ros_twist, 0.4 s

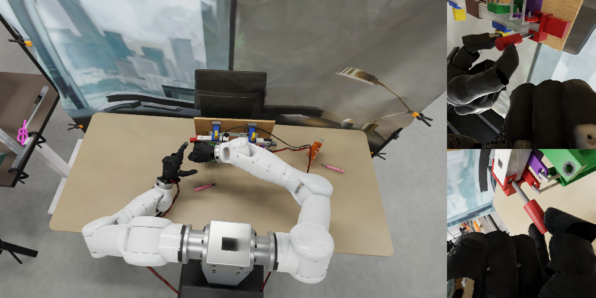R 443 156 210, 41 18 -89, -4 -97 -22, 12, tips -15 -142 199, -13 -156 193, -21 -125 110, -6 -125 109, 8 -117 98. L 417 182 236, 45 -90 2, 64 34 69, 92, tips -69 79 201, -51 214 202, -19 123 108, -9 124 94, 8 116 92. Camera -135 20 1262, 50 2 -86, 7 -100 2

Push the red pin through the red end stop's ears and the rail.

right_twist: {linear: {x: 0.013, y: 0.002, z: -0.001}, angular: {x: 0.00, y: 0.00, z: 0.00}}
right_gripper: {position: 0.000}
right_thumb: {thumb_x: 0.000, thumb_y: 0.000, thumb_z: 0.000}
right_index: {index_x: 0.000, index_y: 0.000, index_z: 0.000}
right_middle: {middle_x: 0.000, middle_y: 0.000, middle_z: 0.000}
right_ring: {ring_x: 0.000, ring_y: 0.000, ring_z: 0.000}
right_little: {little_x: 0.000, little_y: 0.000, little_z: 0.000}
left_twist: {linear: {x: 0.000, y: 0.000, z: 0.000}, angular: {x: 0.00, y: 0.00, z: 0.00}}
left_gripper: {position: 0.094}
left_thumb: {thumb_x: 0.000, thumb_y: 0.000, thumb_z: 0.000}
left_index: {index_x: 0.000, index_y: 0.000, index_z: 0.000}
left_middle: {middle_x: 0.000, middle_y: 0.000, middle_z: 0.000}
left_ring: {ring_x: 0.000, ring_y: 0.000, ring_z: 0.000}
left_little: {little_x: 0.000, little_y: 0.000, little_z: 0.000}
